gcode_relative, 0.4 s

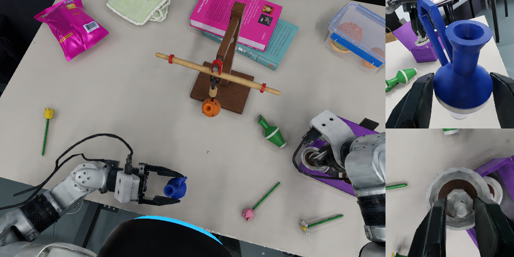R 322 -231 100, 19 23 -96, 72 -69 -2, 19. L 171 45 134, 13 -99 -6, -94 -10 -31, 42. Camera 88 -9 693, 36 9 -93, 25 -97 0

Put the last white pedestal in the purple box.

T1 G91 G1 X6.2 Y-31.3 Z4.7 A0.0 B-0.5 C-9.8 S5.3
T2 G91 G1 X0.0 Y0.0 Z0.0 A0.0 B0.0 C0.0 S27.7
